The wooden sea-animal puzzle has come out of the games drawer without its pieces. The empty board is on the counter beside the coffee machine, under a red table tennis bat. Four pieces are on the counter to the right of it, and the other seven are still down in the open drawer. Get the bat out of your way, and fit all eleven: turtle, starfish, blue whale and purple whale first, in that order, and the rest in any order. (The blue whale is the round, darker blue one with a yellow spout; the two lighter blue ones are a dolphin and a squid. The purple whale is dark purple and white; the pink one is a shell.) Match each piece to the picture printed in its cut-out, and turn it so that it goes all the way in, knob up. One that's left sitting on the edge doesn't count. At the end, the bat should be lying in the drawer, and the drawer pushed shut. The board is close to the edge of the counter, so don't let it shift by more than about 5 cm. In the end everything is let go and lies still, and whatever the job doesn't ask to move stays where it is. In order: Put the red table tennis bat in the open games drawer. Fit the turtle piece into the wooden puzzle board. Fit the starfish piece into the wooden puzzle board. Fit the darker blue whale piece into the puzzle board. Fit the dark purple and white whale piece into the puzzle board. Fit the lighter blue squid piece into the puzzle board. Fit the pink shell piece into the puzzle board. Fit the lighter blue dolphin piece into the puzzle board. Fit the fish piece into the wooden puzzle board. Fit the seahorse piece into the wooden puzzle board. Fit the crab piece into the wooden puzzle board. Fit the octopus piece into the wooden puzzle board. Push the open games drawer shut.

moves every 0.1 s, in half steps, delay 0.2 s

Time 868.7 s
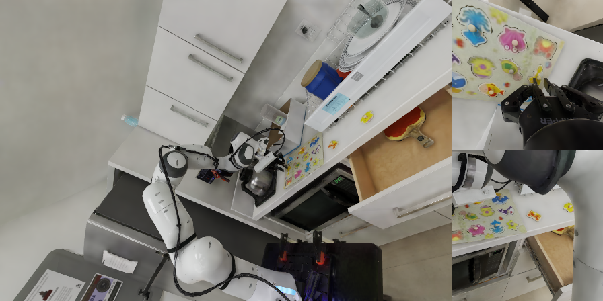C509 R427632528487598512404485524025e394494441

R500500494
R500504494
R501502496
hold
hold
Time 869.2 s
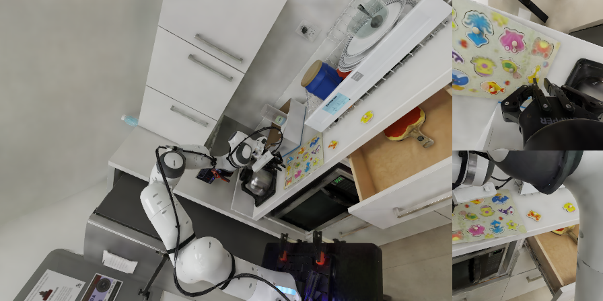C509 R427630528487598512404484524025e394492440

hold
hold
hold
hold
hold
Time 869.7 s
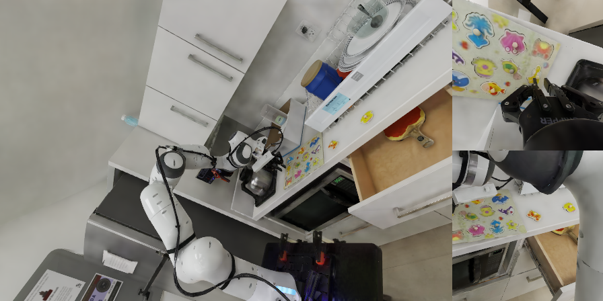C509 R427631527487598511404484525025e394492440

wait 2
R523488485497500497506
R544476468495498496506
R545476466495498496505
R553480456495496496500
R559490447494496498500
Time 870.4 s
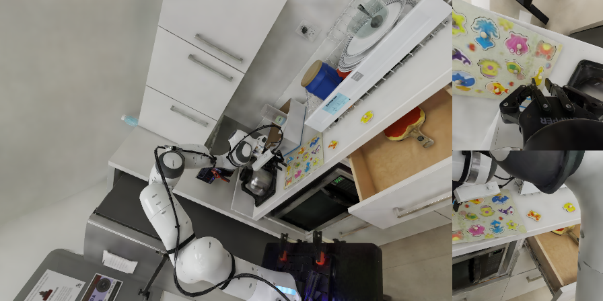C509 R431628524488599509404486526032e394491439

R567498438494494498500
R552502449496492499500
R554502448496492499500
R556502444496490499500
R564502439494490498500
